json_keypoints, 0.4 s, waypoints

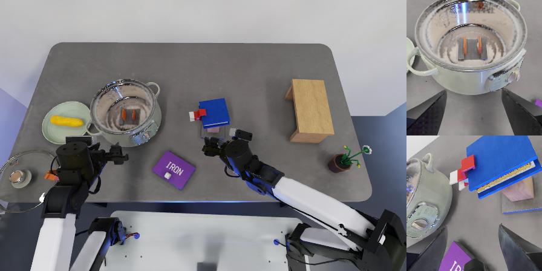R 292 -12 163, 69 49 -54, 9 -79 -61, 52. L 247 309 204, 76 3 -64, 4 -100 0, 56. Camera -2 10 855, 41 1 -91, 4 -100 0
{"right": {"points": [209.4, -71.1, 227.7, 288.4, 16.3, 185.1, 294.9, -40.4, 141.4]}, "left": {"points": [155.7, 305.0, 281.0, 249.0, 270.9, 203.6, 245.8, 347.0, 203.7]}}

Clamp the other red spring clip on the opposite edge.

{"right": {"points": [196.4, -123.6, 228.1, 244.8, -41.3, 146.9, 270.3, -106.3, 128.4]}, "left": {"points": [155.8, 305.0, 280.9, 249.0, 270.3, 203.5, 245.8, 347.5, 203.5]}}
